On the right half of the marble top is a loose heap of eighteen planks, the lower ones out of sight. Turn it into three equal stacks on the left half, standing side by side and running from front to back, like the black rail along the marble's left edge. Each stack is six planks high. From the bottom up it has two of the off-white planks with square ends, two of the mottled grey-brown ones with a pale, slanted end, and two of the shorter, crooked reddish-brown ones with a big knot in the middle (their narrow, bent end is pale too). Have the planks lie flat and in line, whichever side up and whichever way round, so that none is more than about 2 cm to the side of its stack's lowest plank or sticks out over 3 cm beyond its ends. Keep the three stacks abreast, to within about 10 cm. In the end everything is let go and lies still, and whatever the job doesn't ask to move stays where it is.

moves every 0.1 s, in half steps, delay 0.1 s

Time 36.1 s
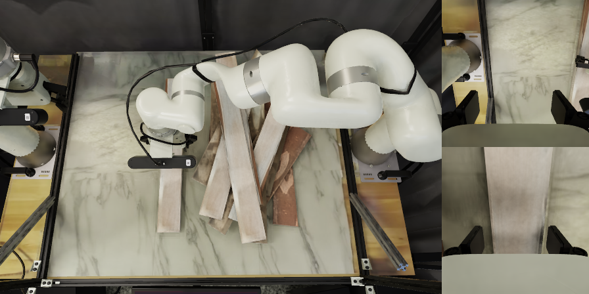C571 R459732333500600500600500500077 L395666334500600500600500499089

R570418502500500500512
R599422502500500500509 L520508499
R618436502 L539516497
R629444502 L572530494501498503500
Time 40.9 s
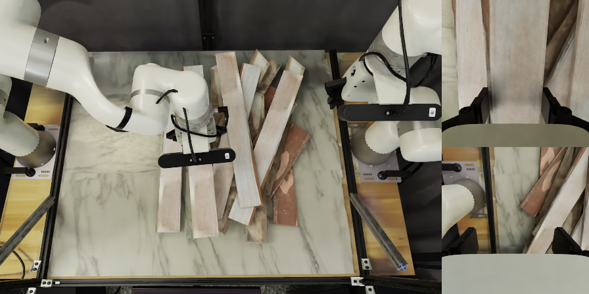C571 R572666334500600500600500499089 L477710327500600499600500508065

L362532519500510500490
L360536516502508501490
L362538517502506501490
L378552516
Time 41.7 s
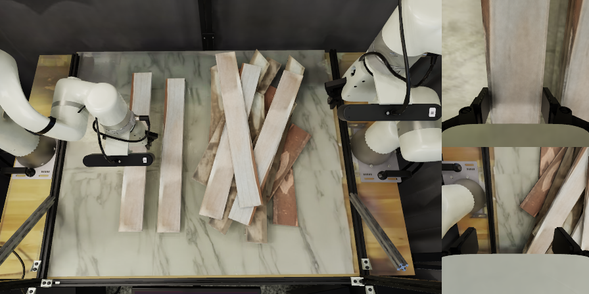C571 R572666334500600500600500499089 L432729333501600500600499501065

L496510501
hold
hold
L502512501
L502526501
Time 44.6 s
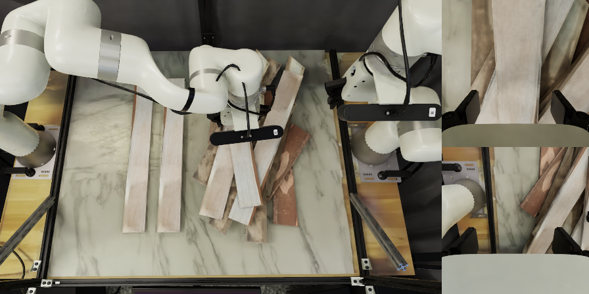C571 R572666334500600500600500499089 L509712342499600500599501512088

hold
hold
hold
hold
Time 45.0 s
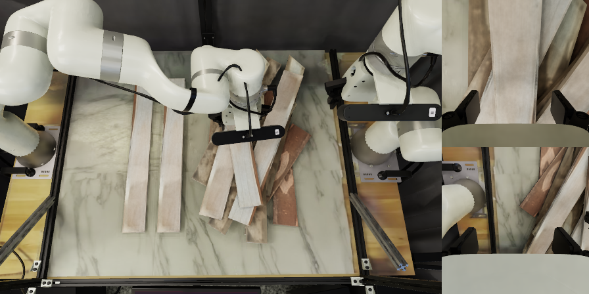C571 R572666334500600500600500499089 L510712342499600500599501512088

L500518500500498500500
L500536500
L496540501
L496534501
L500520500
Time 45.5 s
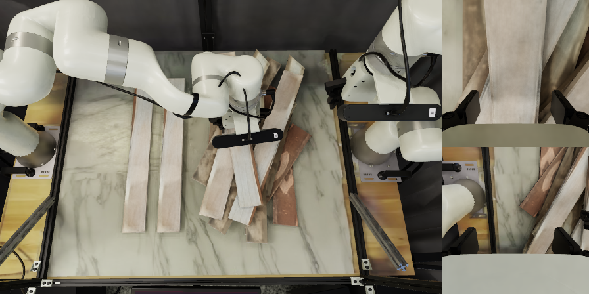C571 R572666334500600500600500499089 L510718342500600500599500513088

L500512500
L500506500500500500467
L500502500500500500467
L500500500500500500476
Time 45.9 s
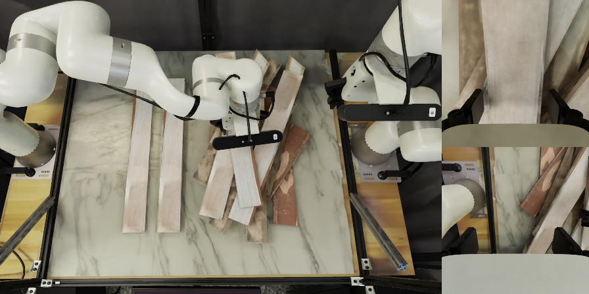C571 R572666334500600500600500499089 L510720342499600500599501513072

L500500500500500500491
L500500500500500500491
L500500500500500500491
L500480500
L500460500
L468444495
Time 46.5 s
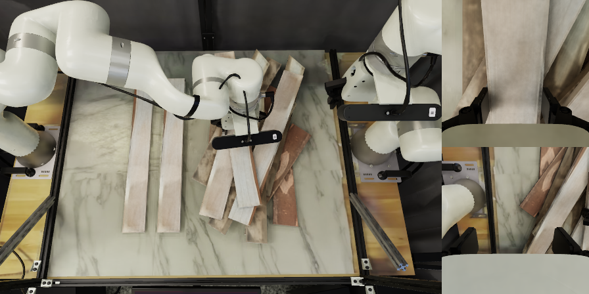C571 R572666334500600500600500499089 L509719342498600500599502513065

L431440490
L390468486500504500490
L368498483
L354514480501504503490
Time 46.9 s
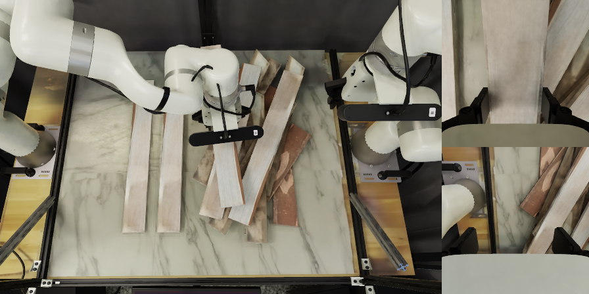C571 R572666334500600500600500499089 L493710341501600500599499511065

L356514480499506502490
L358516481499506502490
L360518482499506502490
L361520480499508502490
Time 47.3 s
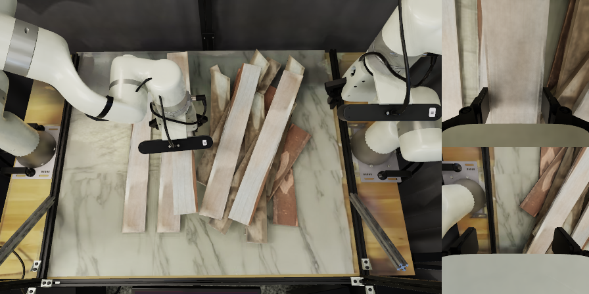C571 R572666334500600500600500499089 L465713337500600500600500507065

L362520482500506500490
L362522482500506500490
L362522482
L364520481500504500490
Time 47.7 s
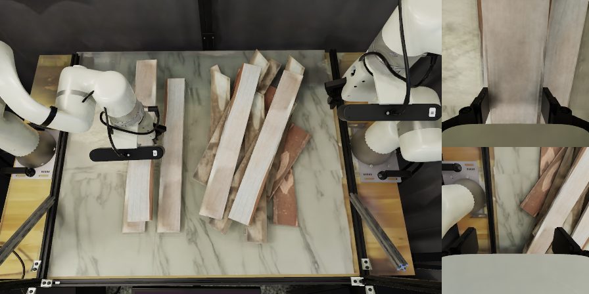C571 R572666334500600500600500499089 L436718333500600500600500503065

L364520481
L378536484
L394552488501502498490
L439556493
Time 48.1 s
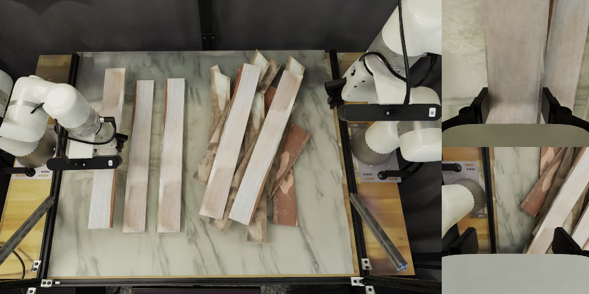C571 R572666334500600500600500499089 L410724329500600500600500502065

L482554498
L492532499
L489512500
hold
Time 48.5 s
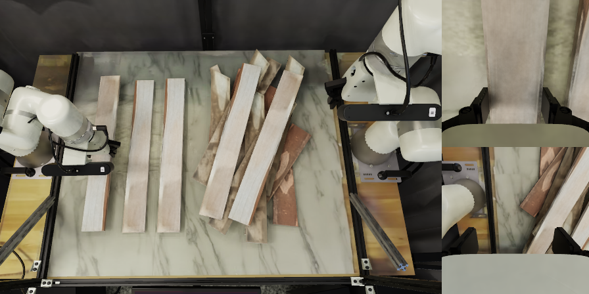C571 R572666334500600500600500499089 L404732329500600500600500501065

hold
L500510500
L500522500
L496526499
L496524499
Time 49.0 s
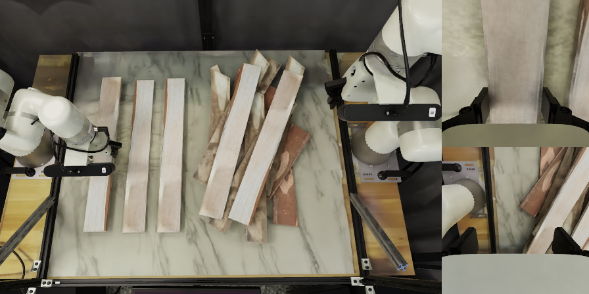C571 R572666334500600500600500499089 L405735329501600500600499501065

L497514501499502502514
L496506501499502502512
L500500500500500500509
hold
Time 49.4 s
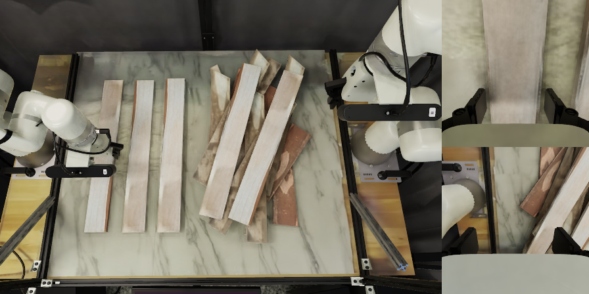C571 R572666334500600500600500499089 L404737329500600500600500500074

L500480500
L500460500
L515418499499500497513
L521388501499500497513
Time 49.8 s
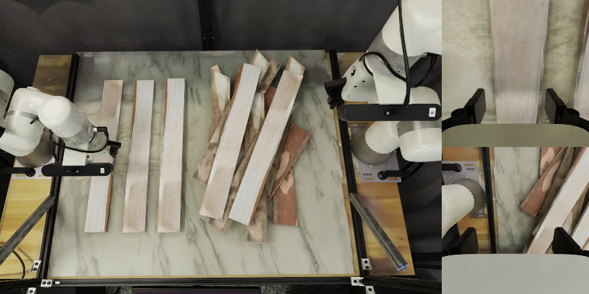C571 R572666334500600500600500499089 L403732329497600500600503500077

L581408506499502491509
L622446510500504494500
L625478513501506503500
L631490513499508502500
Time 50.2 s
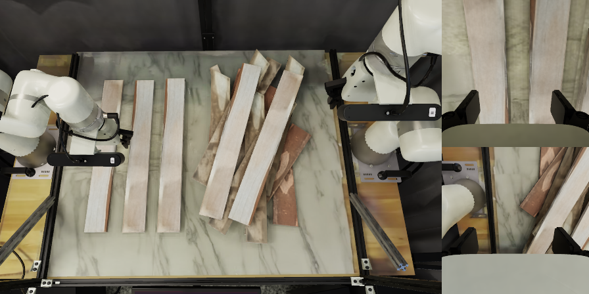C571 R572666334500600500600500499089 L420716330500600500600500497088

L631494515499510504500
L633494514499510502500
L635494514499510502500
L635494514499512502500
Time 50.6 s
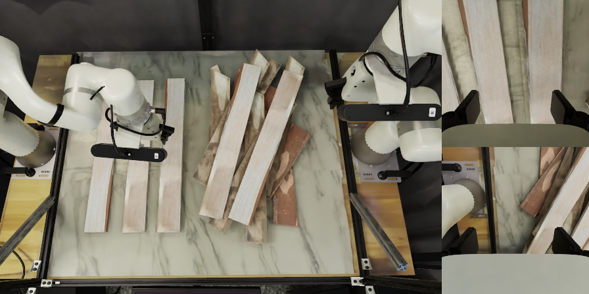C571 R572666334500600500600500499089 L447714333499600500599501489088

L637494515500512500500
L635494514500510500500
L637492515500510500500
L640492514500510500500
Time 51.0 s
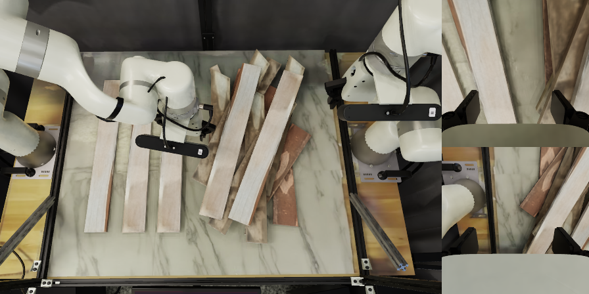C571 R572666334500600500600500499089 L471713336497600500598503481088

L635496514500508500500
L629500514500506500500
L592512510
L559522506499502497500
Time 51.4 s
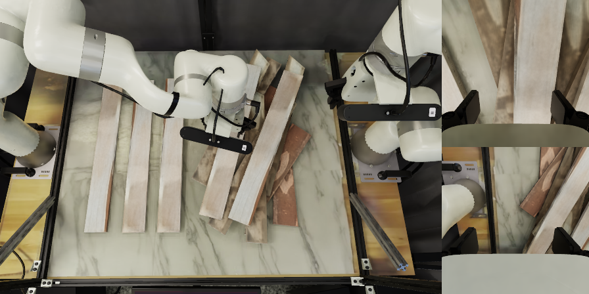C571 R572666334500600500600500499089 L500713338496600500597504474088

L524516504
L508504503
hold
hold
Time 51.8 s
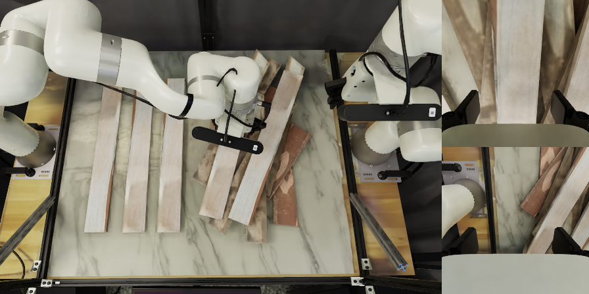C571 R572666334500600500600500499089 L505715339496600499596503473088

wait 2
L500518500
L500536500
L496540501
L497532501
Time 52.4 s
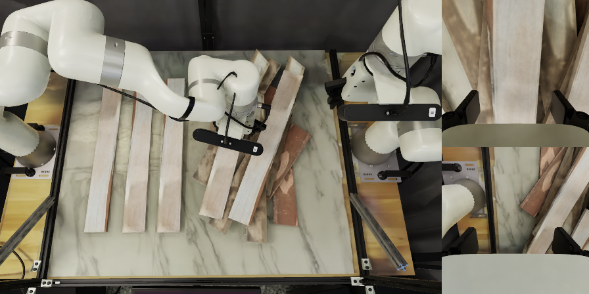C571 R572666334500600500600500499089 L506719339497600499596503473088

L500520500
L498512499
L498506499502500501467
L498502499502500501467
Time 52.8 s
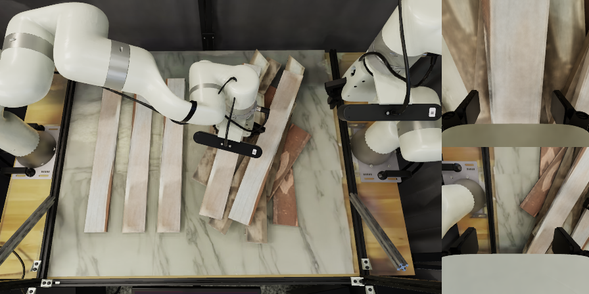C571 R572666334500600500600500499089 L506723339496600499596503473084

L501502498500500500476
L500502500500500500491
L500500500500500500491
L500500500500500500491
L500482500
L500464500
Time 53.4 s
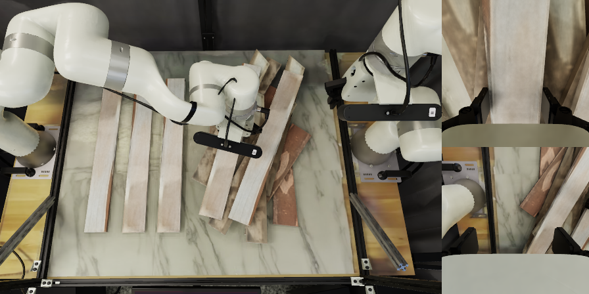C571 R572666334500600500600500499089 L505723339496600500596504473065

L471446498
L439436497499498496490
L400464494501494498490
L375494493500490500490
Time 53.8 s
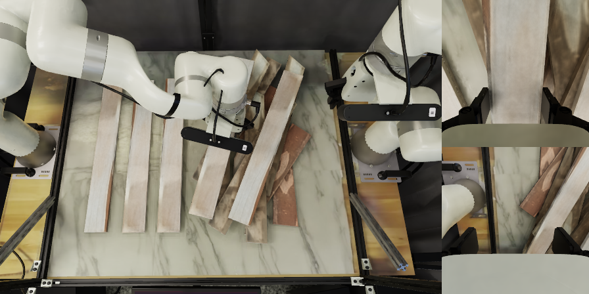C571 R572666334500600500600500499089 L497713339498600500597502475065

L358512492499490502490
L360510493500488500490
L363510491500488500490
L363510491500488500490
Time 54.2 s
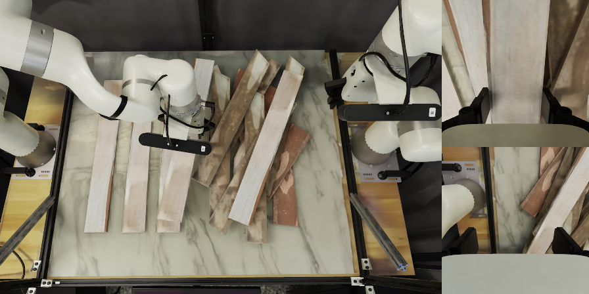C571 R572666334500600500600500499089 L470715337498600499599502484065

L365508492500488500490
L365508492501488498490
L367510493501488498490
L367510493500490500490
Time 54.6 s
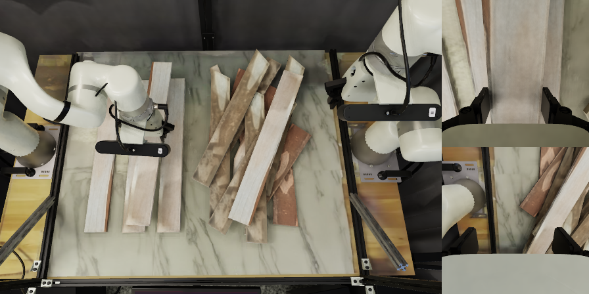C571 R572666334500600500600500499089 L442717336499600500600501494065

L367510493501492498490
L369510493501492498490
L384530492
L402546495
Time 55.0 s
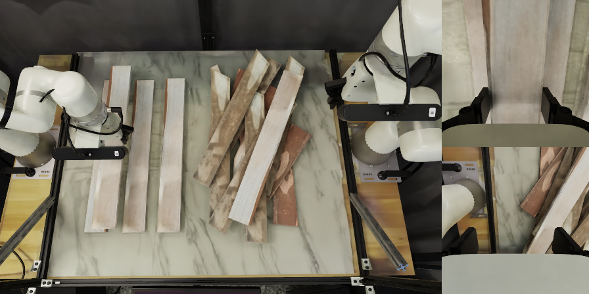C571 R572666334500600500600500499089 L417719334499600500600501500065

L441552498
L484548498
L496528499
L494510500
